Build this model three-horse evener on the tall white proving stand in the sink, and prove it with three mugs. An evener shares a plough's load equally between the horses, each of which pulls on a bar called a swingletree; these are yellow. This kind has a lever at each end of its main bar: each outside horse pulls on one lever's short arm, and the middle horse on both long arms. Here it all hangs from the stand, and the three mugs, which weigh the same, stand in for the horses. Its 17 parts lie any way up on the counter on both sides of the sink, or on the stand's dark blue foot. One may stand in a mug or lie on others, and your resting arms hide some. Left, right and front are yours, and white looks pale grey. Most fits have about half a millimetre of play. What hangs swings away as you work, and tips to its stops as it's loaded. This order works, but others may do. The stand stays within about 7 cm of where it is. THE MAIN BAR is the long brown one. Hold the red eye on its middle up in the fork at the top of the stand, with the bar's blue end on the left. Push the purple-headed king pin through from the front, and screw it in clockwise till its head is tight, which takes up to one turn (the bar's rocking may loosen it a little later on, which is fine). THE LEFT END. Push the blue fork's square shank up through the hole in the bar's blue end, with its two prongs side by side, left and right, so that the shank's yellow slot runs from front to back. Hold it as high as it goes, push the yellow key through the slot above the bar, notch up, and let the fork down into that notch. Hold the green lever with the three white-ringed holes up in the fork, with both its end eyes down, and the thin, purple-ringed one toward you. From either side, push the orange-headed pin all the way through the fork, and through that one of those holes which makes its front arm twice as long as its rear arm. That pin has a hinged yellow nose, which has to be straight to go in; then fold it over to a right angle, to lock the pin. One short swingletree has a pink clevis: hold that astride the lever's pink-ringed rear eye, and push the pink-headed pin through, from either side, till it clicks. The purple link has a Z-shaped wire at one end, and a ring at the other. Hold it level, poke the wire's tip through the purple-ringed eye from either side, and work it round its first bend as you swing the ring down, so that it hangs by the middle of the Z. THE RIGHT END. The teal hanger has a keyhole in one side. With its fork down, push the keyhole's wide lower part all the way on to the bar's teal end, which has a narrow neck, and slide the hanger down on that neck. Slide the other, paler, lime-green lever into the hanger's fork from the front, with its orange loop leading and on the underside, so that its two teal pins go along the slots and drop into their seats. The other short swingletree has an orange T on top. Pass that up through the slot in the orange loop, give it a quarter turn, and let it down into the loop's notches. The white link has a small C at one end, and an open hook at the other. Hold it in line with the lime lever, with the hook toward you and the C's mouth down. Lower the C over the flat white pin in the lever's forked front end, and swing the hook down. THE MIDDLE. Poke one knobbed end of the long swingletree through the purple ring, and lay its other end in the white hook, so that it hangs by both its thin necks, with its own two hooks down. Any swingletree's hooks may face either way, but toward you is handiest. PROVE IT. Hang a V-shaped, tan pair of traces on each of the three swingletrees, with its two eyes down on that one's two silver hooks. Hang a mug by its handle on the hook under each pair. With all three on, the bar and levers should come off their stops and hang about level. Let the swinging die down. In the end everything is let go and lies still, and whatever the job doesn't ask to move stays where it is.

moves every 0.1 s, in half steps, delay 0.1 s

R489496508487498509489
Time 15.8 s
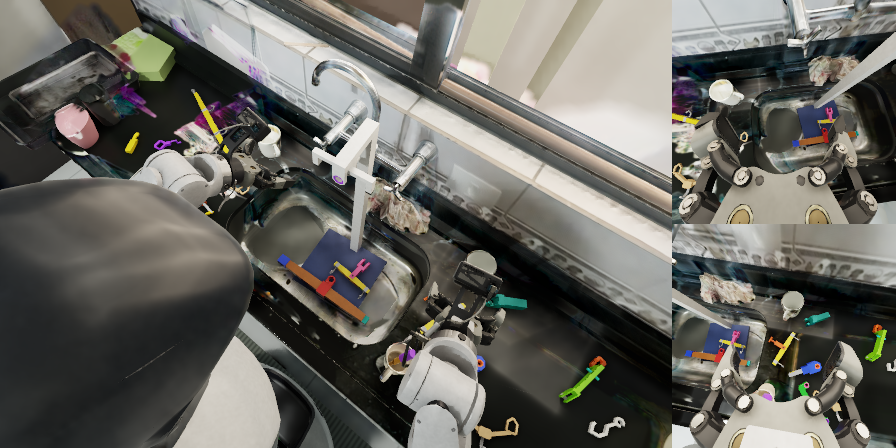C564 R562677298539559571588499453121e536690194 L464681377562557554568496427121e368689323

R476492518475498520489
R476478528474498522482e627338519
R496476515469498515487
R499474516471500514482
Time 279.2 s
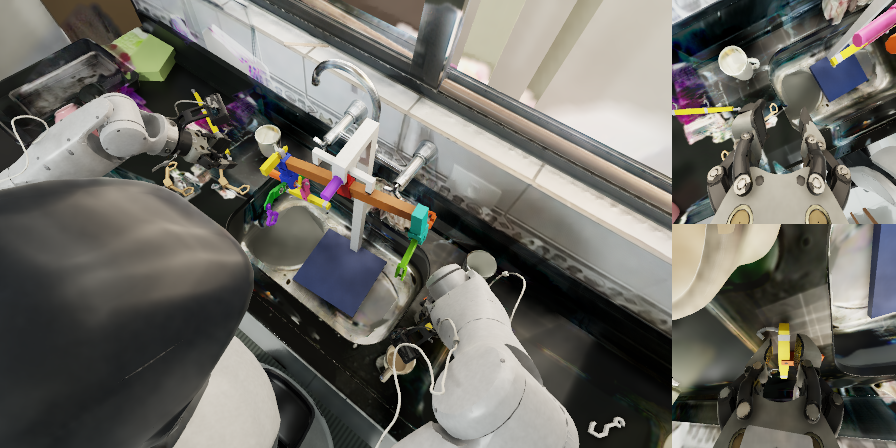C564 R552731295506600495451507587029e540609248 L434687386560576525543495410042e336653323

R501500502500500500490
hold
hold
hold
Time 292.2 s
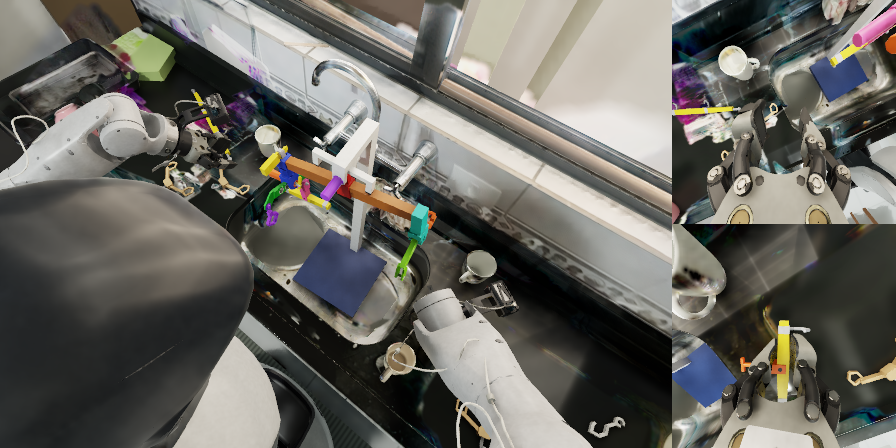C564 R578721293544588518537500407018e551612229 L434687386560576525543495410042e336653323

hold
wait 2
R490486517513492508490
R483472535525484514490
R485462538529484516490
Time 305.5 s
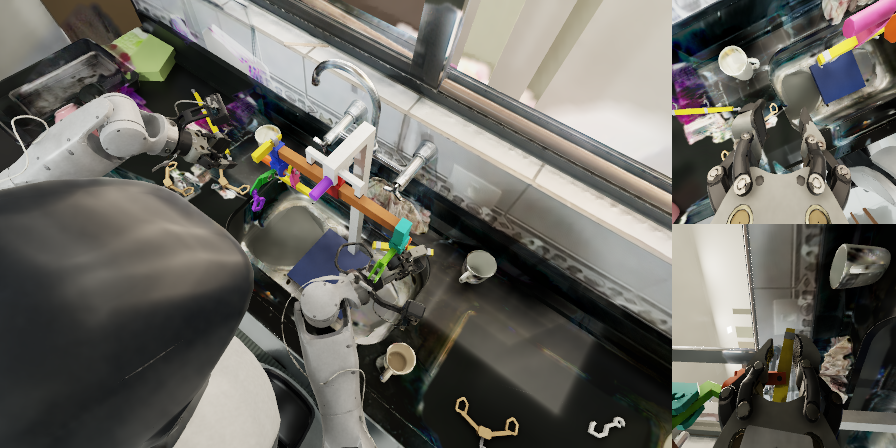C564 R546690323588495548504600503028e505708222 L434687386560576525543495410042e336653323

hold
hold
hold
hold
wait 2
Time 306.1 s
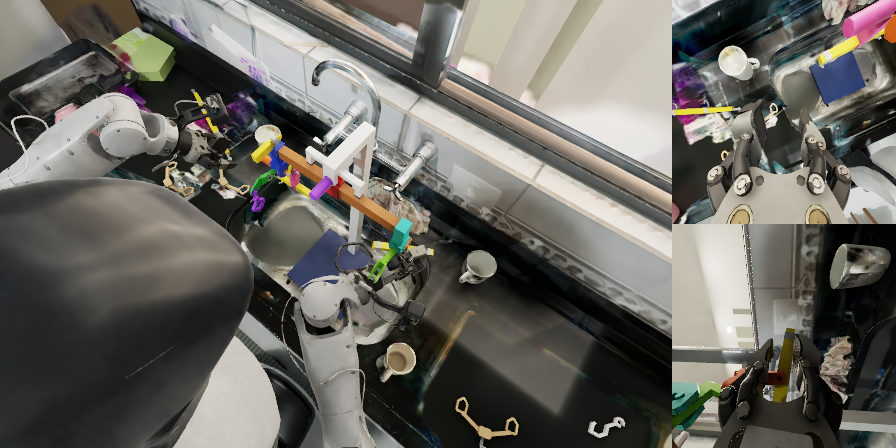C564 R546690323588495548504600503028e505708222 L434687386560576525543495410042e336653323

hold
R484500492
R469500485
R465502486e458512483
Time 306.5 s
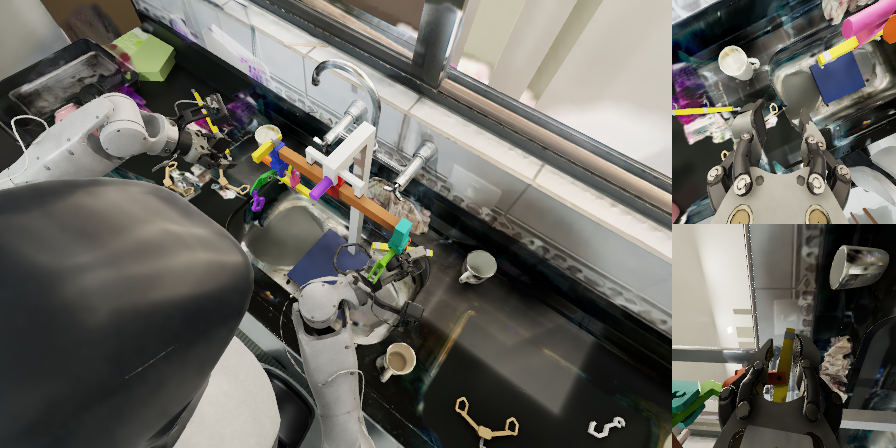C564 R545690322588495548505600503028e504708221 L434687386560576525543495410042e336653323

R475502489e451512484
R480508490
R483506490
R484502492
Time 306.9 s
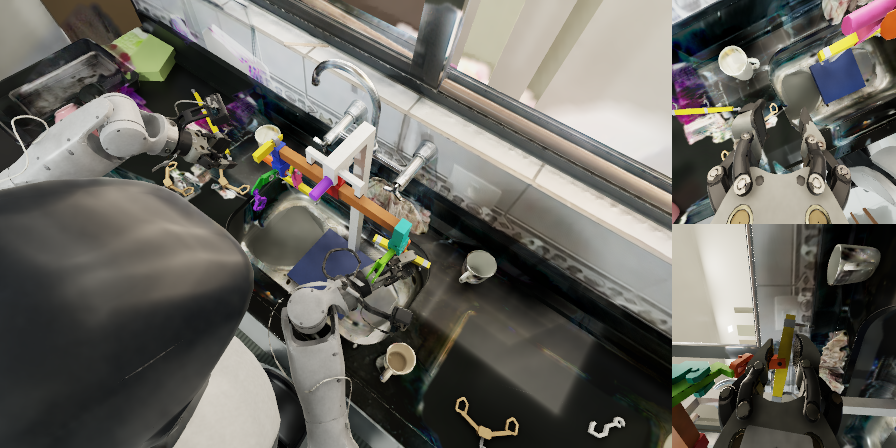C564 R540690320588495548505600503028e497710219 L434687386560576525543495410042e336653323

R485500493e463506490
R486500495e457506489
R487506492
R491504494
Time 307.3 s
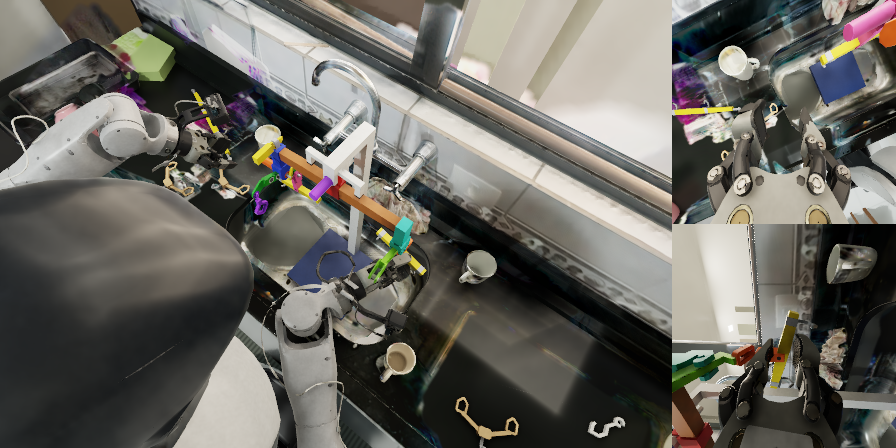C564 R537690319588494548505600503028e492710217 L434687386560576525543495410042e336653323

R495502496
Re488500497
Re488500497
hold
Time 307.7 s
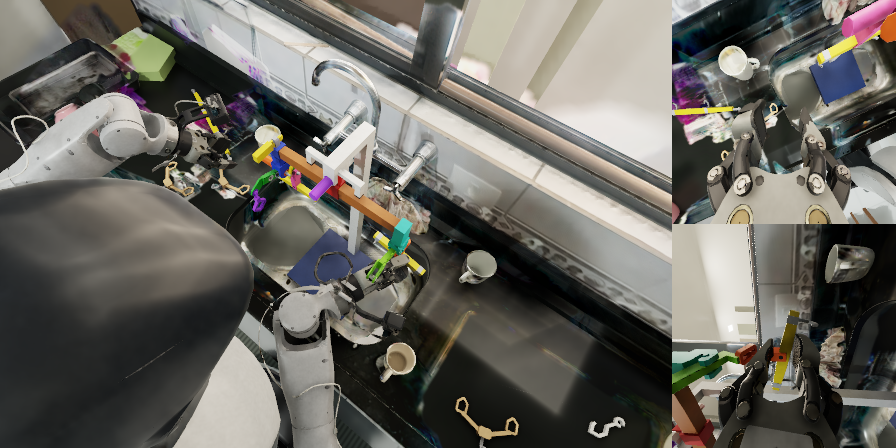C564 R536690318588494548505600503028e491711216 L434687386560576525543495410042e336653323

hold
hold
hold
hold
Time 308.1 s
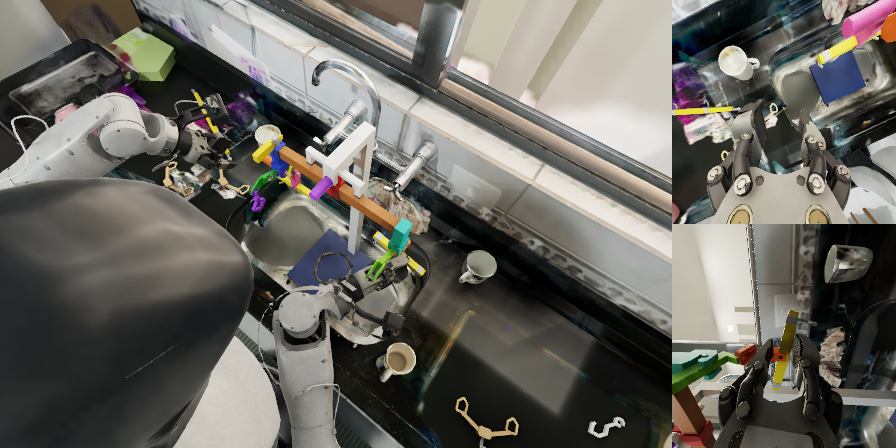C564 R536691318588495548504600503028e491711215 L434687386560576525543495410042e336653323

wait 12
R499504488495484496505
R500506476491468494505
R503510460489464491508
R505510459489466491506
R503512460489466491508
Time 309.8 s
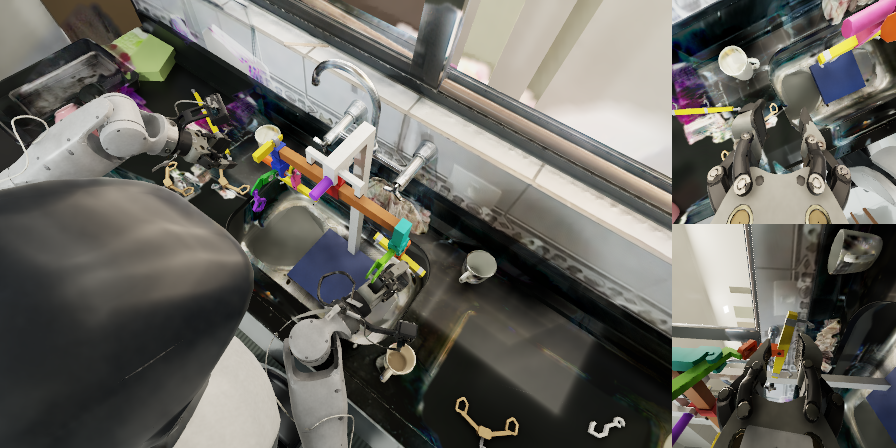C564 R536691314575495566507600499035e499709201 L434687386560576525543495410042e336653323

R503512460487464489506
R504510458487464489508
R506508456489464488506e563434403
R504508458489464488507e562422408
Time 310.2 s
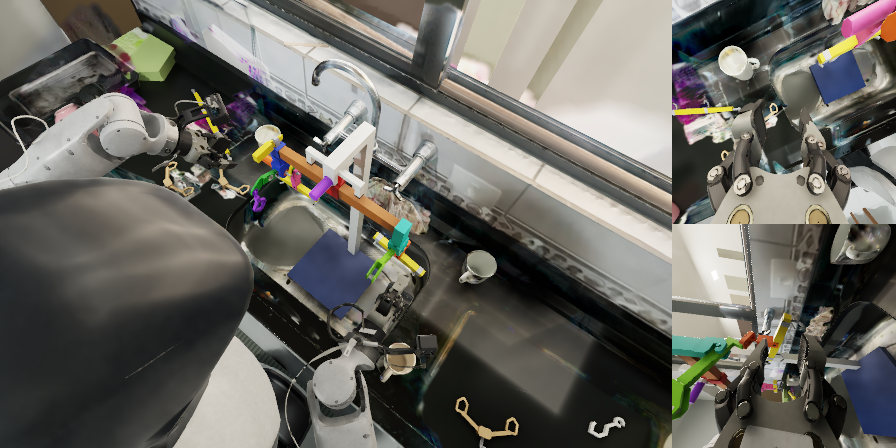C564 R537693307554497584514599495044e513700181 L434687386560576525543495410042e336653323

R506512456487466489505
R504510455486466488500
R504510455486466488500
R503510453486464488500
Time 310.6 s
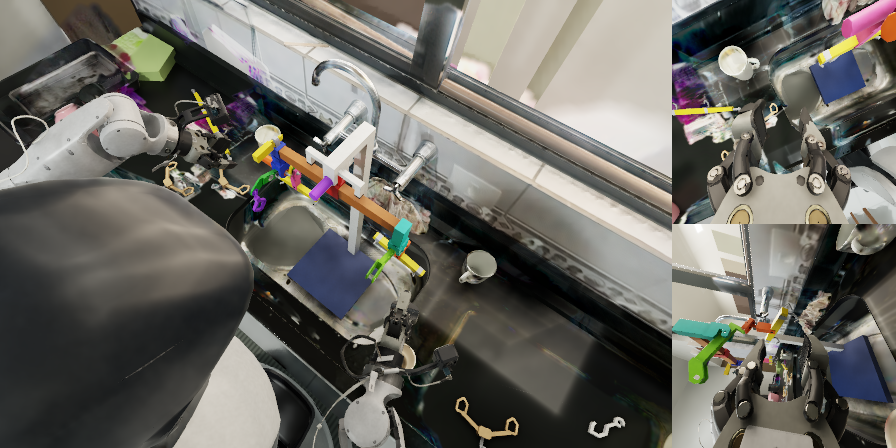C564 R538694300531500595521597493050e527680166 L434687386560576525543495410042e336653323

R503512453486464488500
R502514454485462486500
R500518453484462485500
R492522454481458484500e578278631
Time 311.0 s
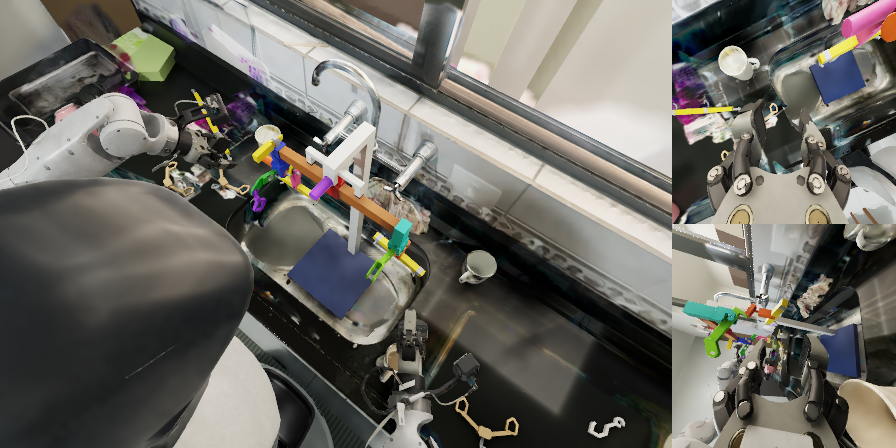C564 R539693291508503600529596494050e543648165 L434687386560576525543495410042e336653323

R496522446480456482500e528334596
R512514449483462480500
R510508453487464485500
R510508453488464487500
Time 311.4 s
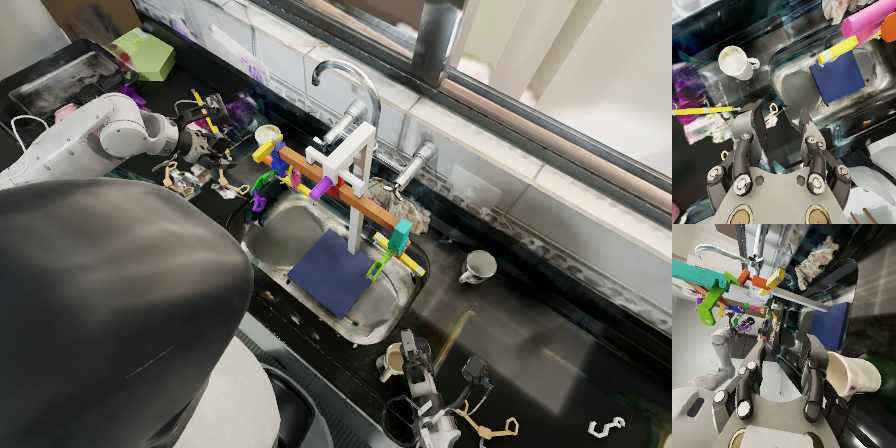C564 R538695282479514597539592495050e551617182 L434687386560576525543495410042e336653323

R510508453488466487500e485470496
R519510452488468484500e484482482
R529502454492472486500
R541508451490476480500
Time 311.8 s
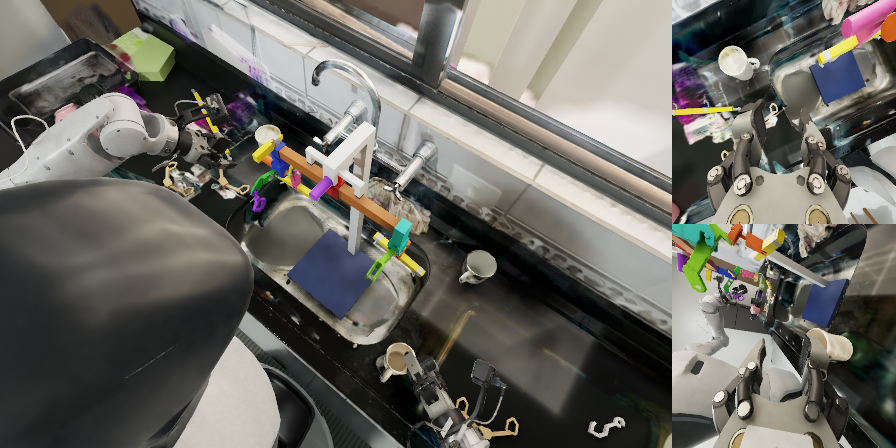C564 R539697273457524587547588499050e549611183 L434687386560576525543495410042e336653323

R550514446488478477500e486494478
R539510462491488484500e487510462
R547504473498494484500
R552510462496492481500
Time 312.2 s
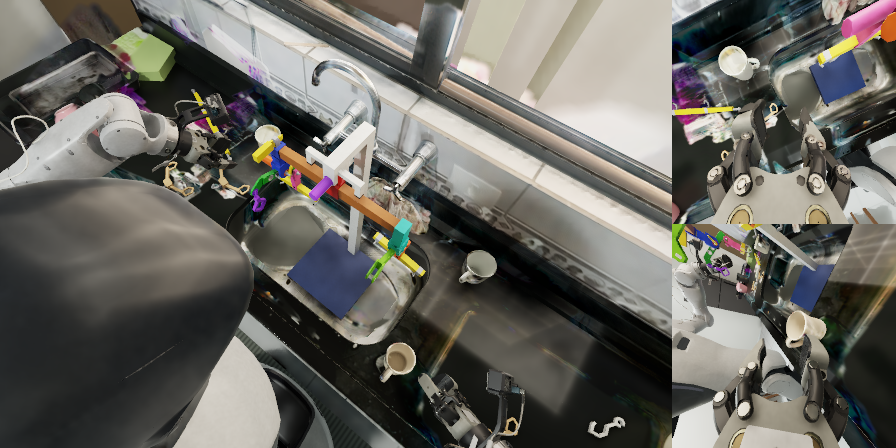C564 R546699264449537578558581500050e547609180 L434687386560576525543495410042e336653323

R562514455494492477500
R560514457494492477500e488526457
R562512460495492479500e488530457
R563510461496492478500
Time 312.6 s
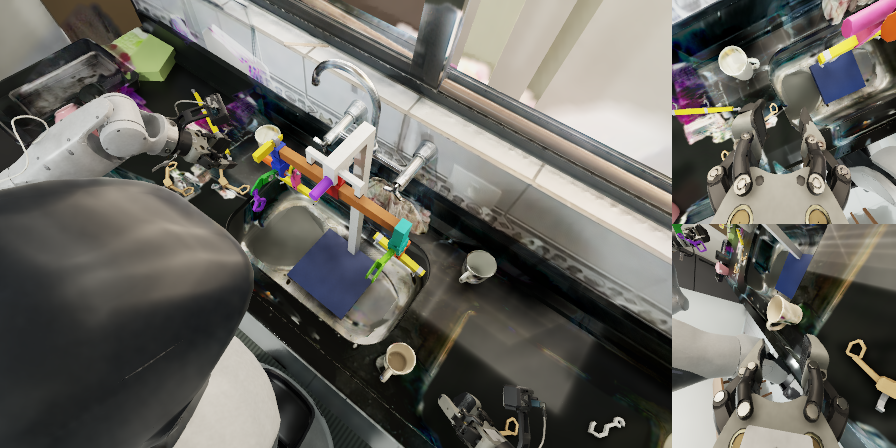C564 R557702255450549571570571500050e545612174 L434687386560576525543495410042e336653323

R541504478499496486500
R543504481496498488500
R554512473491498484500
R569514470490498480500e497526482
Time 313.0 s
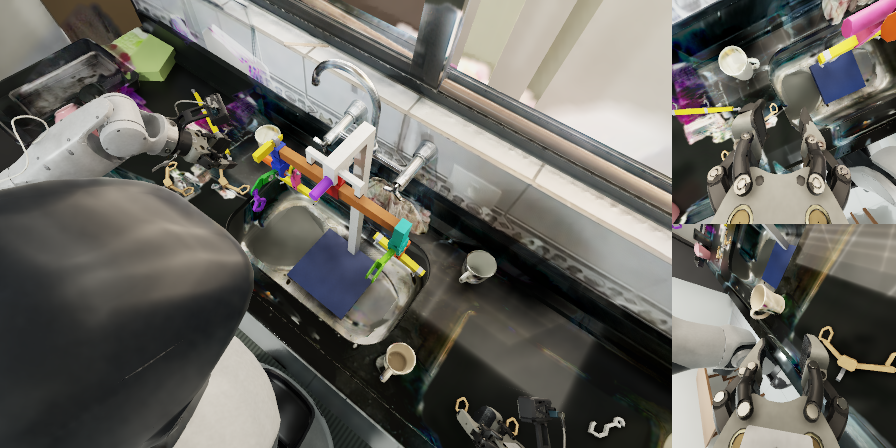C564 R566705249453557567578563501050e544616170 L434687386560576525543495410042e336653323

R571516476489500481500e500532483
R574512486490506483500
R572512487488506484500
R543508491491504491500
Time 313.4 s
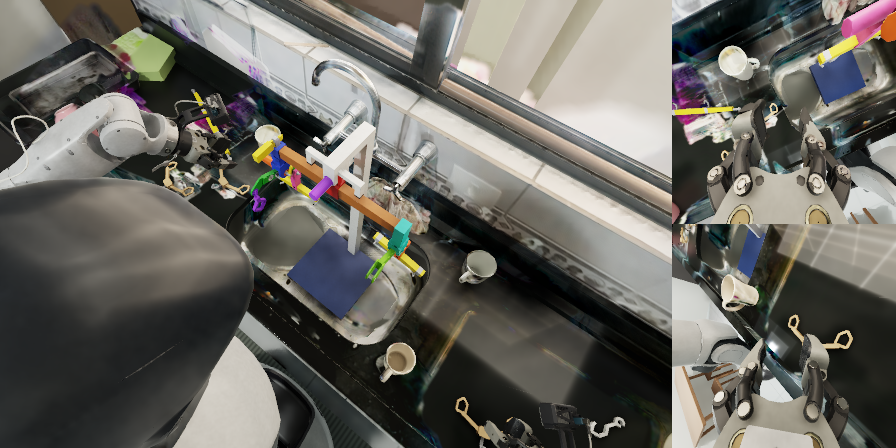C564 R580708244462569562585552495050e544621168 L434687386560576525543495410042e336653323

R545510497493506493500e504532492
R561514495487510489500e506548491
R576512502488512487500
R548504505494508492500
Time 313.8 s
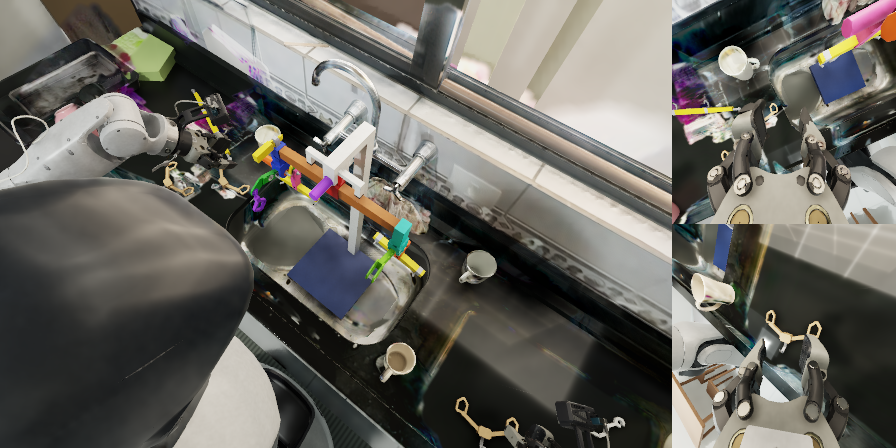C564 R591711242470577556588545485050e545628167 L434687386560576525543495410042e336653323

R548506505493508493500
R562516497485510489500
R572514504489514488500
R543506508496510495500
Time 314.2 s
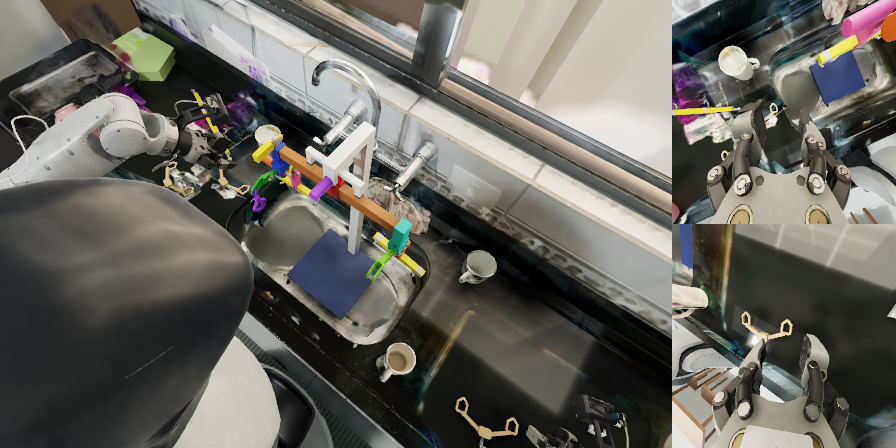C564 R603714240480586547590535475050e547641168 L434687386560576525543495410042e336653323

R546502519501508494500
R565510505489510488500
R571510513489512488500e519546553
R545502514497508492500e516514535
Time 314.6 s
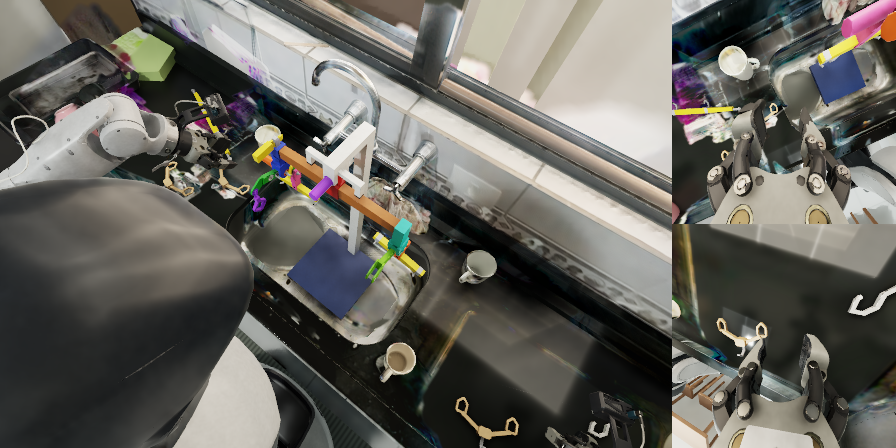C564 R614717240489590541590527466050e548658174 L434687386560576525543495410042e336653323

R549502509494508492500
R565512497485510489500
R565510507487510489500
R544504513495508494500e517496540
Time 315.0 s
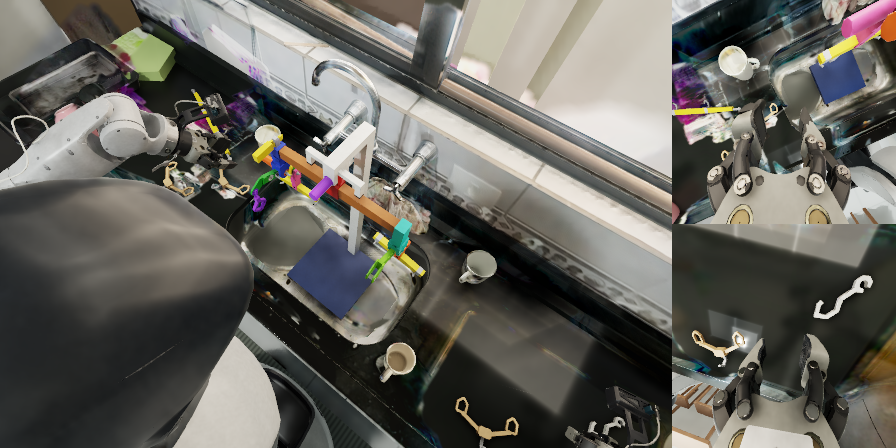C564 R626719239498594533589516458050e551661183 L434687386560576525543495410042e336653323

R539504509496506495500e513488532
R540504498493506493500
R536502501493506493500
R528504504495504496500
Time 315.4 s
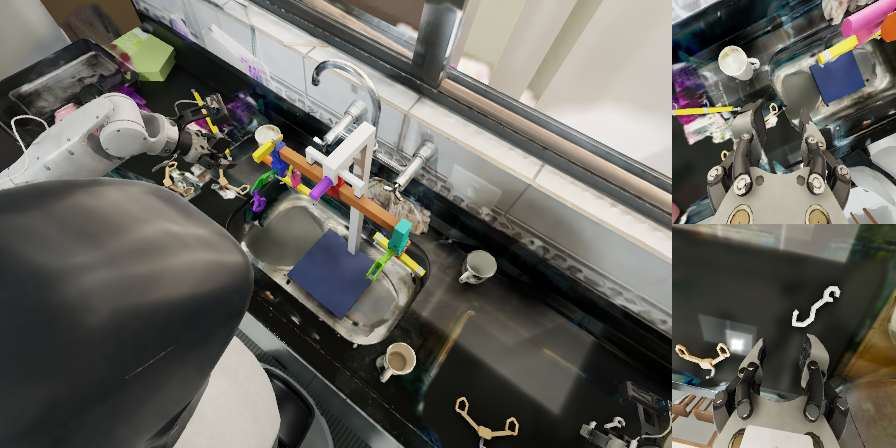C564 R634721239504596527588510453050e554661190 L434687386560576525543495410042e336653323

R522504504498504497500
R518502504498504497500
R514502502
R512500503499502498500
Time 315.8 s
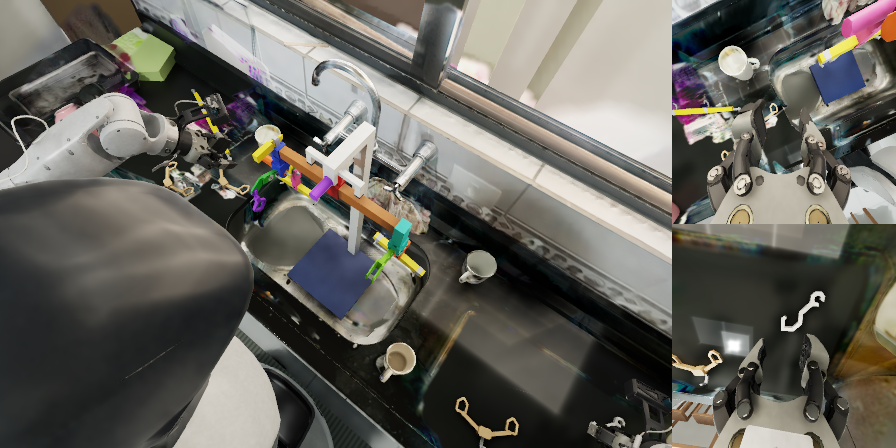C564 R638722239507597524587506451050e555661195 L434687386560576525543495410042e336653323

R514500502498502497500e506486508
R514500502e506486508
R514500492496502498500
R509500496
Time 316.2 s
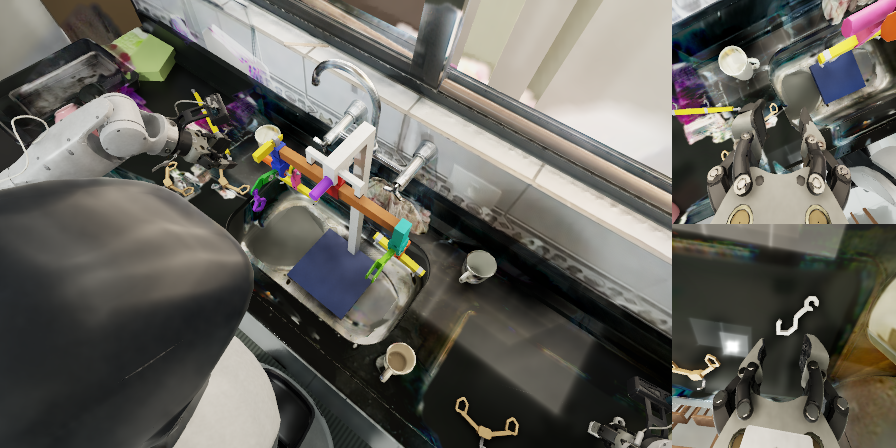C564 R641722239508597522586504449050e556659198 L434687386560576525543495410042e336653323

R502500503
hold
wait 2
R505518506
R507538513
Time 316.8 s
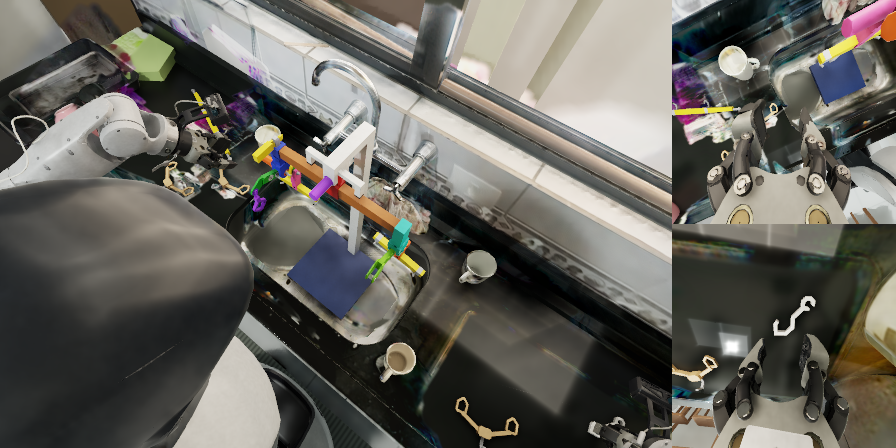C564 R641723239509597522586503449050e556659200 L434687386560576525543495410042e336653323

R502538513
R500526510
R501514504
R500510503
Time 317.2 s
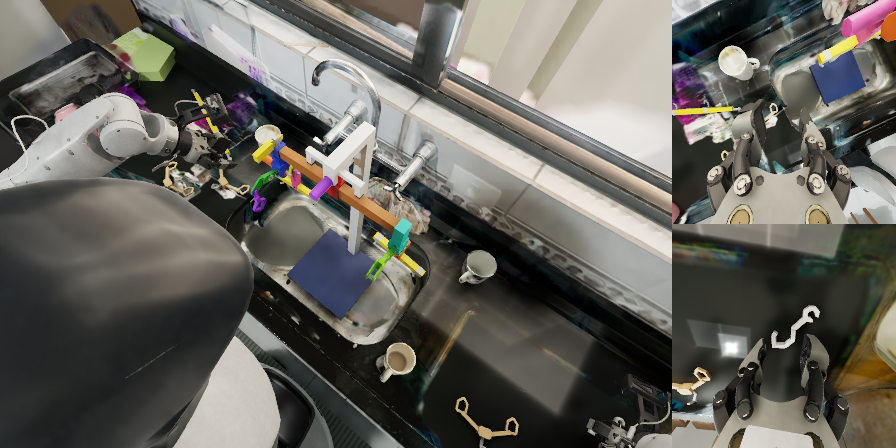C564 R642729241509597522586504449050e557660205 L434687386560576525543495410042e336653323

R501506502
R501506502
R501502502500500500475
R500500503500500500475
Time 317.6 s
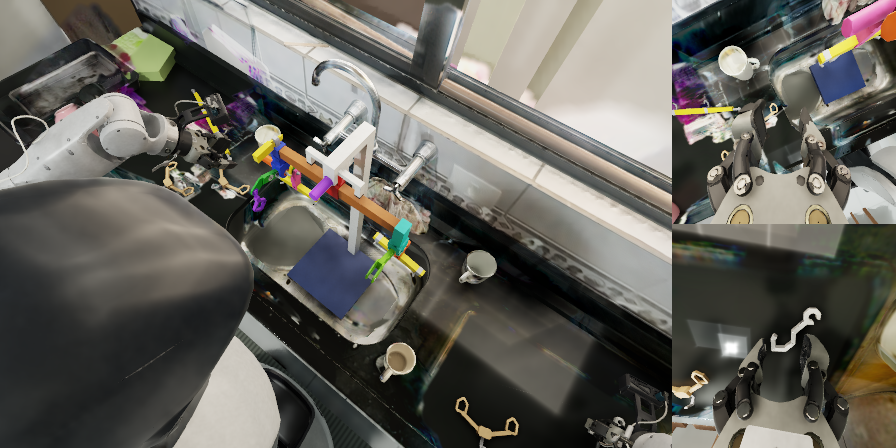C564 R642731242509597522586504449046e557660206 L434687386560576525543495410042e336653323

R500500500500500500484
R500500500500500500494
R499500498500500500494
R500500500500500500494
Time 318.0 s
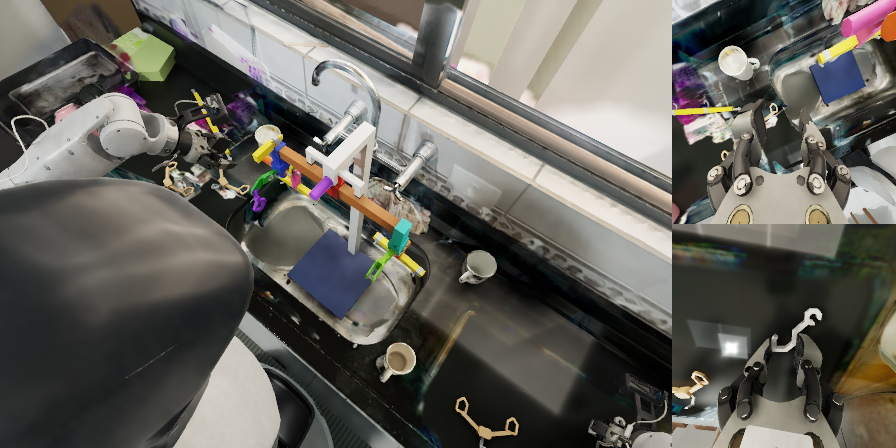C564 R642731242509597522586504449032e557660207 L434687386560576525543495410042e336653323

R500500497500500500468
hold
hold
hold
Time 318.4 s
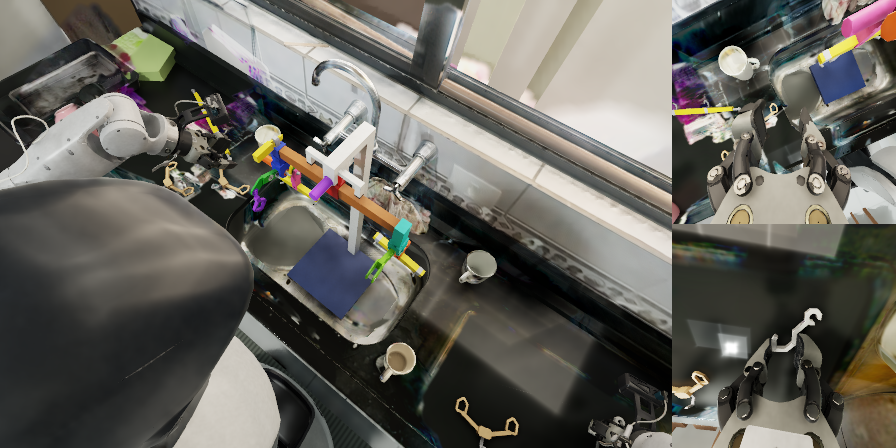C564 R642731242509597522586504449032e557660206 L434687386560576525543495410042e336653323

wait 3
R500480500
R500460500
R503448500
R504448499
R503468500
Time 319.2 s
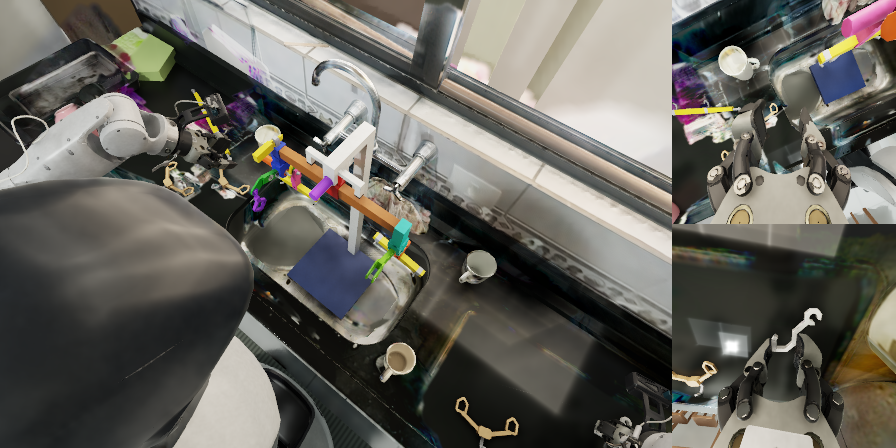C564 R642723242508597522586504450032e557658204 L434687386560576525543495410042e336653323

R503488500
hold
hold
hold
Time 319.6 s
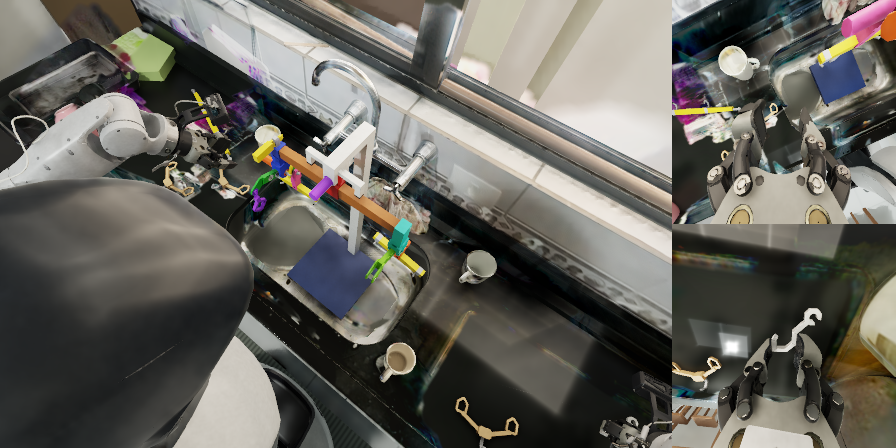C564 R642721242509597522586504449032e557658201 L434687386560576525543495410042e336653323

hold
R474486504506502505490
R447472512511502509490
R438468503511500509490
R461482494506500505490
R462482495506500505490
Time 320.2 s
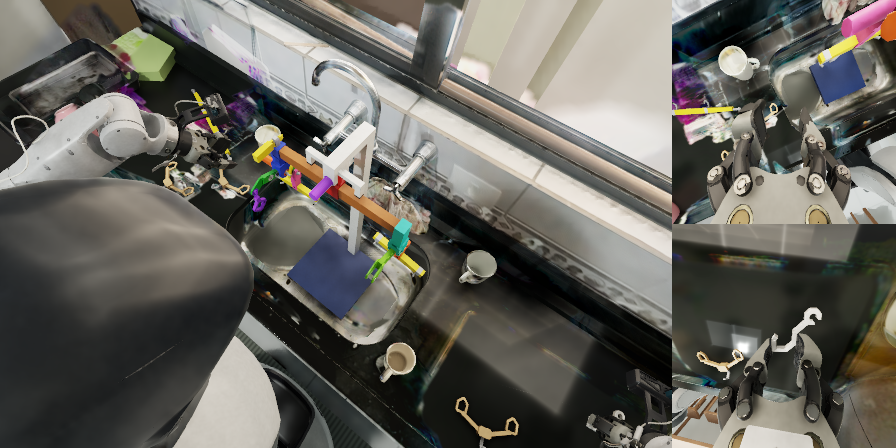C564 R633716244503595530585513449032e555658191 L434687386560576525543495410042e336653323

R445474505510500510490
R436468504510500510490e485462435
R462482495506500505490e490466455
R463482490504500505490
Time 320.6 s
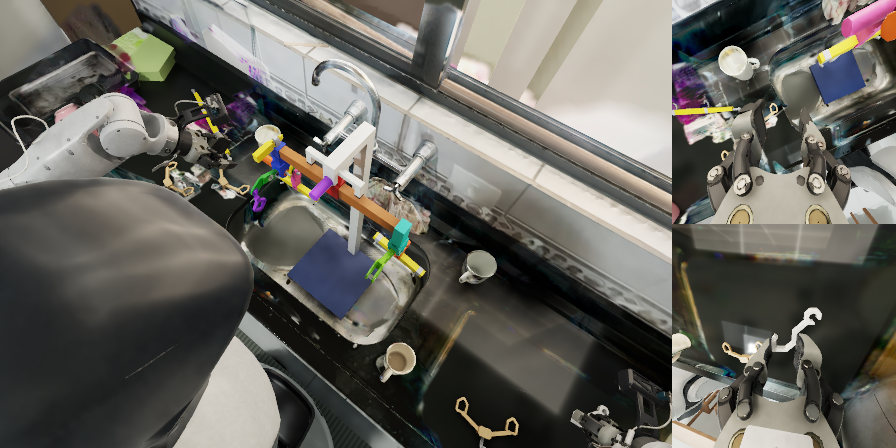C564 R623711246497593537584523450032e552654181 L434687386560576525543495410042e336653323

R446472504511502509490
R437468506513502511490
R462482495505500506490
R462482498504500505490
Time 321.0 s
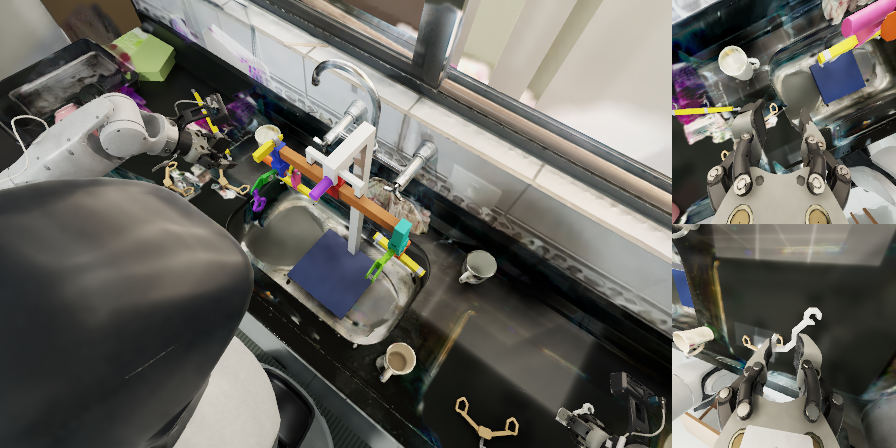C564 R613705247492589544582532451032e549647172 L434687386560576525543495410042e336653323

R444474508511502509490
R435470503513502511490
R461484494505500506490
R462484498505500506490
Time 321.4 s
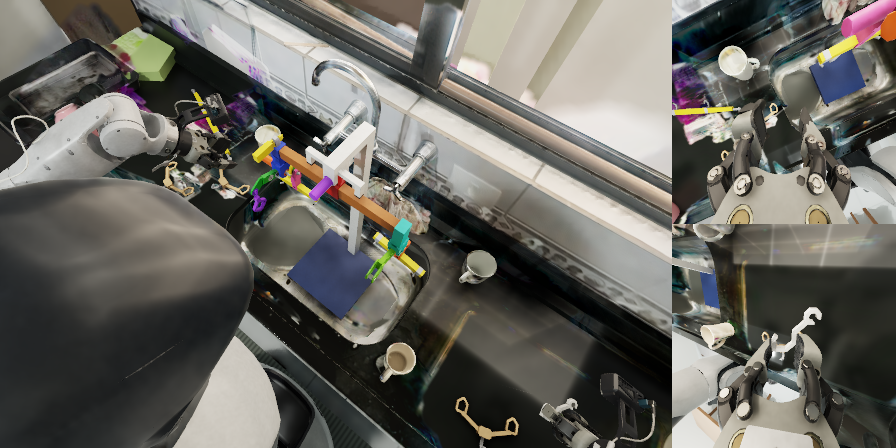C564 R603700249487585552579540454032e545639166 L434687386560576525543495410042e336653323

R445474510511500509490
R437468509511500509490
R461482501505500506490
R462482505507500507490
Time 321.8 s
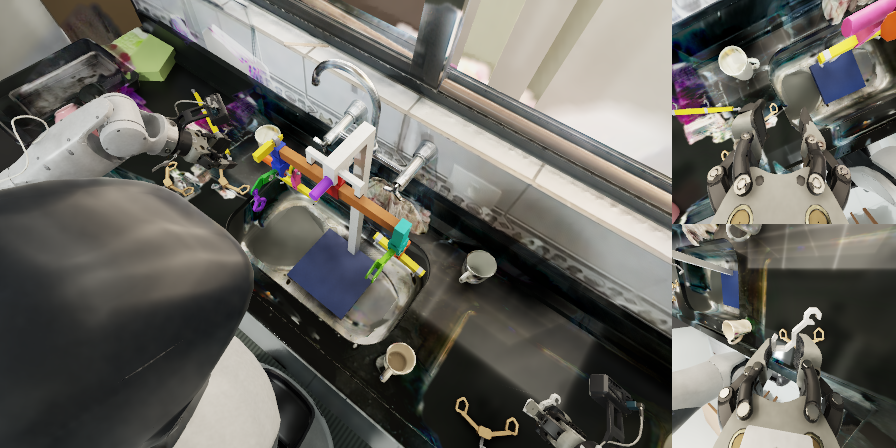C564 R593695251482580558576548457032e542632161 L434687386560576525543495410042e336653323

R449472518515502511490
R439466517515500511490
R463480507507500507490
R465478513509500506490
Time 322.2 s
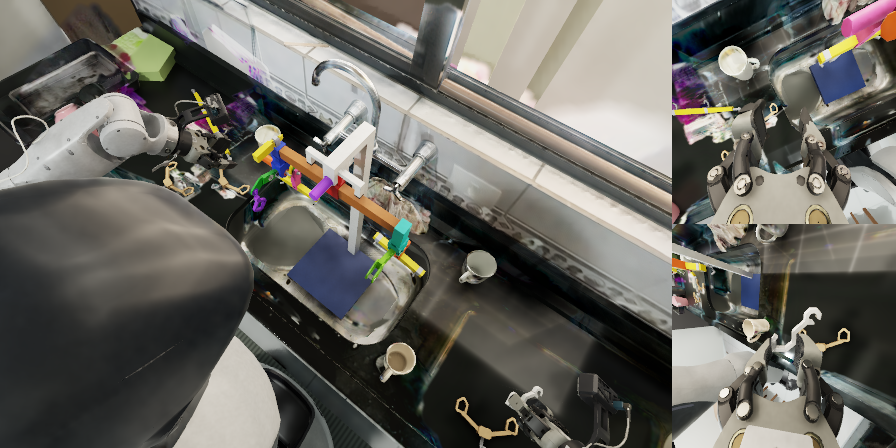C564 R583690254477573565572557462032e538627159 L434687386560576525543495410042e336653323

R452470525517500510490
R440466529518498512490
R463480514510498507490
R465478516512498506490
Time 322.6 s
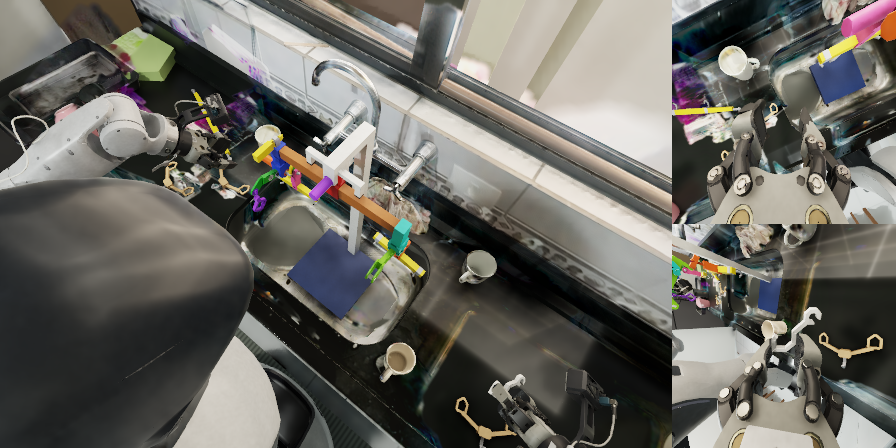C564 R574685258472564572568566468032e535624157 L434687386560576525543495410042e336653323

R452470525517500510490
R441466531518500512490
R463480517510500507490
R463478517510498507490
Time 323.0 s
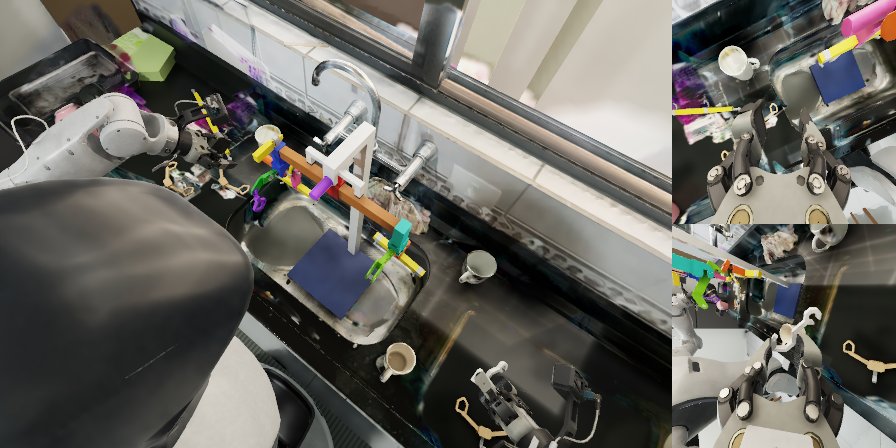C564 R565679263468554578564573476032e532622155 L434687386560576525543495410042e336653323

R452470525517500510490
R441466531521498512490
R463480517511498509490
R464478519510500507490
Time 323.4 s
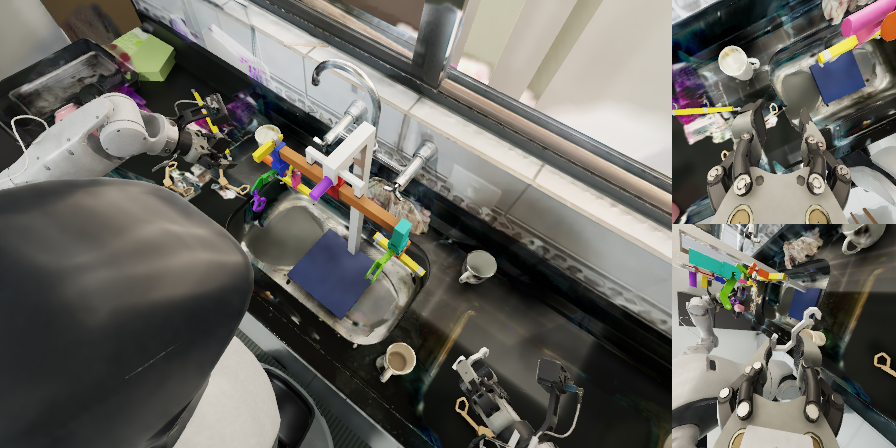C564 R556674268464542583559579485032e531621154 L434687386560576525543495410042e336653323

R452470525517500510490
R440466529518498512490
R463480517510498507490
R461478518510496507490
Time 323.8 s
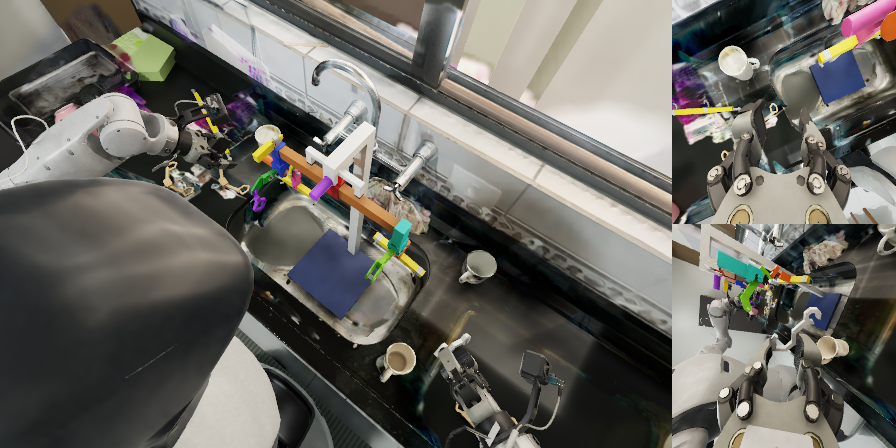C564 R547669272461531587554584494032e530621153 L434687386560576525543495410042e336653323

R451470528515496511490
R437466533518494514490
R459480522511496509490
R459480522510492507490
